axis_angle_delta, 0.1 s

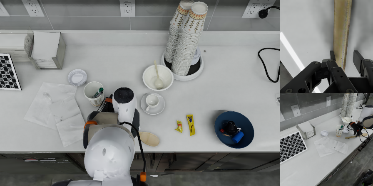R 484 -25 15, 0 0 -100, 91 -42 0, 36. Camera 122 -73 1075, 46 -1 -89, 0 -100 1

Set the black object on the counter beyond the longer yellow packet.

position: -0.1 0.0 0.2; rotation: 0.74 -0.18 0.64 0.1; gripper: 3.6
